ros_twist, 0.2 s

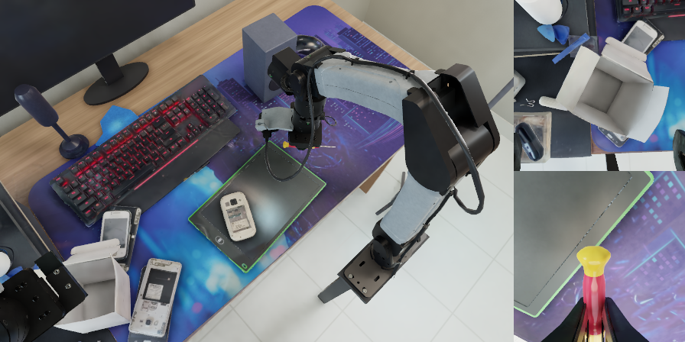R 295 -258 73, 0 -1 -100, 70 -71 0, 12. L 274 275 304, 45 0 -89, -1 -100 0, 98. Camera 53 90 766, 33 -29 -90, -66 -75 0

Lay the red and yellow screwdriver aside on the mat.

right_twist: {linear: {x: 0.017, y: -0.148, z: 0.004}, angular: {x: 0.00, y: 0.00, z: 0.00}}
right_gripper: {position: 0.009}
left_twist: {linear: {x: 0.000, y: 0.000, z: 0.000}, angular: {x: 0.00, y: 0.00, z: 0.00}}
left_gripper: {position: 0.098}
